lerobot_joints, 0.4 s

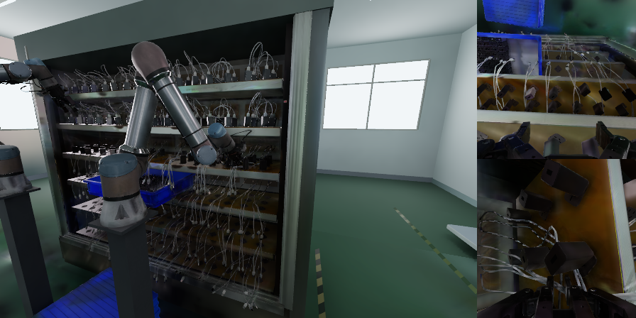R joints 34 -73 135 -192 -54 235, 534 -672 72, 78 -10 -62, -62 6 -78, 17. L joints 73 -127 112 -102 -82 -15, 367 462 364, 49 -2 -87, 0 100 -2, 87. Camera -471 -1025 295, 92 33 -19, 34 -94 0
{"right_j1.pos": 34.4, "right_j2.pos": -73.2, "right_j3.pos": 134.7, "right_j4.pos": -191.7, "right_j5.pos": -54.5, "right_j6.pos": 234.6, "right_grip.pos": 19, "left_j1.pos": 72.6, "left_j2.pos": -127.3, "left_j3.pos": 112.0, "left_j4.pos": -102.2, "left_j5.pos": -82.5, "left_j6.pos": -15.4, "left_grip.pos": 100}

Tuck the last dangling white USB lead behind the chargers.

{"right_j1.pos": 34.9, "right_j2.pos": -72.2, "right_j3.pos": 134.2, "right_j4.pos": -192.5, "right_j5.pos": -54.8, "right_j6.pos": 235.0, "right_grip.pos": 20, "left_j1.pos": 72.6, "left_j2.pos": -127.3, "left_j3.pos": 112.0, "left_j4.pos": -102.2, "left_j5.pos": -82.5, "left_j6.pos": -15.4, "left_grip.pos": 100}
